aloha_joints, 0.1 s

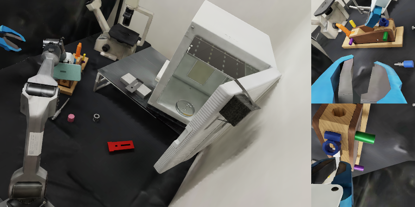R joints 44 125 -117 -12 49 -38, 526 116 123, 56 30 -77, -61 78 -14, 7. L joints 35 65 -55 -57 62 -112, 365 252 200, 78 -40 -47, -61 -63 -48, 29. Camera -174 -509 867, 74 13 -66, 47 -80 37
[0.611, 1.138, -0.956, -0.994, 1.086, -1.960, 0.20, 0.767, 2.190, -2.038, -0.211, 0.854, -0.661, 0.04]

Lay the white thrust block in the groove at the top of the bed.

[0.611, 1.138, -0.956, -0.994, 1.086, -1.960, 0.20, 0.758, 2.174, -2.016, -0.184, 0.847, -0.557, 0.00]
